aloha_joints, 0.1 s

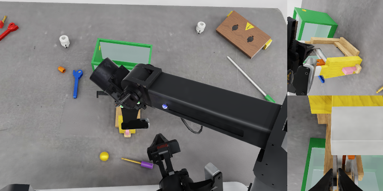R joints 54 108 88 -50 28 -129, 319 -8 117, 51 -2 -86, 4 100 0, 4. L joints -92 119 106 -84 -56 -25, 126 -77 173, 82 5 -57, -53 -28 -80, 98. Camera 1 4 704, 46 -7 -89, -4 -100 5
[-1.602, 2.084, 1.847, -1.472, -0.978, -0.437, 0.86, 0.948, 1.888, 1.541, -0.865, 0.483, -2.251, 0.04]

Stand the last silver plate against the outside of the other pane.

[-1.602, 2.084, 1.847, -1.472, -0.978, -0.437, 0.86, 0.948, 1.888, 1.540, -0.867, 0.480, -2.251, 0.17]
